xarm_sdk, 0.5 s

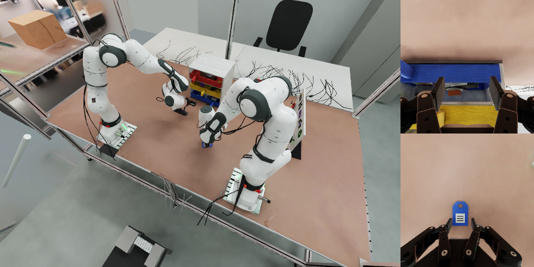R 159 -155 31, 1 -2 -100, -84 -54 1, 57. L 441 102 92, 76 -4 -65, 5 100 0, 60. Camera -466 -403 1069, 53 25 -81, 43 -90 0
right.set_servo_cartesian([158.9, -154.9, 30.6, 179.6, -1.2, -57.4])
right.set_gripper_position(550)
left.set_servo_cartesian([441.3, 102.5, 92.3, -179.9, 49.6, 177.1])
left.set_gripper_position(580)

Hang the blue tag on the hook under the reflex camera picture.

right.set_servo_cartesian([159.5, -147.0, 11.3, 179.8, -0.4, -57.4])
right.set_gripper_position(553)
